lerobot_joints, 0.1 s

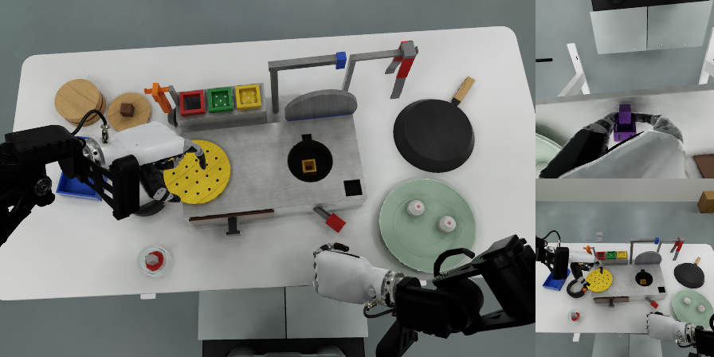R joints 83 -33 -47 126 -145 0 -29, 217 -106 14, 22 -3 -98, 11 99 0, 13, tips -1 129 191, -1 165 211, -15 120 159, -37 126 155, -58 132 150. L joints -83 55 5 -90 71 -21 -17, 367 137 170, -36 -44 -82, 78 -63 0, 59, tips 4 91 199, 6 181 211, 18 115 159, 40 119 155, 62 123 151. Camera 146 -8 861, 30 2 -95, -5 -100 -4
{"right_j1.pos": 83.5, "right_j2.pos": -32.9, "right_j3.pos": -46.9, "right_j4.pos": 126.1, "right_j5.pos": -144.9, "right_j6.pos": -0.1, "right_j7.pos": -29.4, "right_grip.pos": 13, "right_thumb_x.pos": -0.6, "right_thumb_y.pos": 129.4, "right_thumb_z.pos": 191.1, "right_index_x.pos": -0.8, "right_index_y.pos": 165.1, "right_index_z.pos": 210.9, "right_middle_x.pos": -15.5, "right_middle_y.pos": 120.5, "right_middle_z.pos": 159.5, "right_ring_x.pos": -37.0, "right_ring_y.pos": 126.3, "right_ring_z.pos": 154.6, "right_little_x.pos": -58.4, "right_little_y.pos": 132.2, "right_little_z.pos": 150.3, "left_j1.pos": -82.5, "left_j2.pos": 55.2, "left_j3.pos": 5.1, "left_j4.pos": -90.5, "left_j5.pos": 71.4, "left_j6.pos": -21.3, "left_j7.pos": -16.6, "left_grip.pos": 59, "left_thumb_x.pos": 4.3, "left_thumb_y.pos": 91.3, "left_thumb_z.pos": 198.9, "left_index_x.pos": 5.7, "left_index_y.pos": 180.7, "left_index_z.pos": 211.4, "left_middle_x.pos": 18.2, "left_middle_y.pos": 114.7, "left_middle_z.pos": 159.1, "left_ring_x.pos": 40.4, "left_ring_y.pos": 119.3, "left_ring_z.pos": 155.0, "left_little_x.pos": 62.3, "left_little_y.pos": 123.1, "left_little_z.pos": 151.1}

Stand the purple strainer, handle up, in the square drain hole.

{"right_j1.pos": 86.0, "right_j2.pos": -34.5, "right_j3.pos": -47.0, "right_j4.pos": 128.3, "right_j5.pos": -143.7, "right_j6.pos": 0.2, "right_j7.pos": -28.2, "right_grip.pos": 0, "right_thumb_x.pos": -0.6, "right_thumb_y.pos": 129.5, "right_thumb_z.pos": 191.0, "right_index_x.pos": -0.9, "right_index_y.pos": 164.6, "right_index_z.pos": 210.9, "right_middle_x.pos": -15.5, "right_middle_y.pos": 120.5, "right_middle_z.pos": 159.5, "right_ring_x.pos": -37.0, "right_ring_y.pos": 126.3, "right_ring_z.pos": 154.6, "right_little_x.pos": -58.4, "right_little_y.pos": 132.2, "right_little_z.pos": 150.3, "left_j1.pos": -82.5, "left_j2.pos": 55.2, "left_j3.pos": 5.1, "left_j4.pos": -90.5, "left_j5.pos": 71.4, "left_j6.pos": -21.3, "left_j7.pos": -16.6, "left_grip.pos": 57, "left_thumb_x.pos": 4.2, "left_thumb_y.pos": 91.0, "left_thumb_z.pos": 198.8, "left_index_x.pos": 5.7, "left_index_y.pos": 180.9, "left_index_z.pos": 211.3, "left_middle_x.pos": 18.2, "left_middle_y.pos": 114.7, "left_middle_z.pos": 159.1, "left_ring_x.pos": 40.4, "left_ring_y.pos": 119.3, "left_ring_z.pos": 155.0, "left_little_x.pos": 62.3, "left_little_y.pos": 123.1, "left_little_z.pos": 151.1}
